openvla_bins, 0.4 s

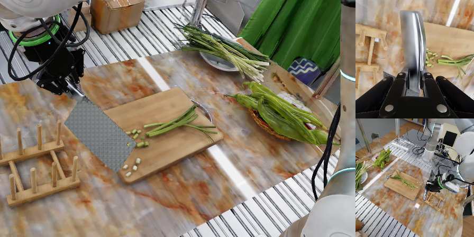R -233 -62 828, 11 53 84, 67 -67 33, 14. Camera 793, 24 -67 -70

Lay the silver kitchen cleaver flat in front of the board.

161 156 129 103 83 101 1
